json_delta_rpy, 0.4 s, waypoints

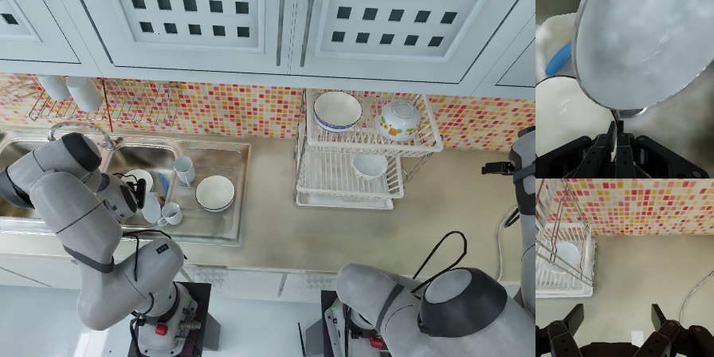R 348 -655 394, 48 -1 -88, -1 -100 0, 88. L 450 599 -124, 30 8 -95, -95 -5 -30, 6. Camera -156 -5 1109, 52 1 -85, 5 -100 2

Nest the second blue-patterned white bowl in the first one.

{"right": {"grip": 1.00}, "left": {"position": {"x": 0.2, "y": 1.0, "z": -5.0}, "rotation": {"roll": 0.1, "pitch": 0.1, "yaw": 0.0}, "grip": 0.00}}
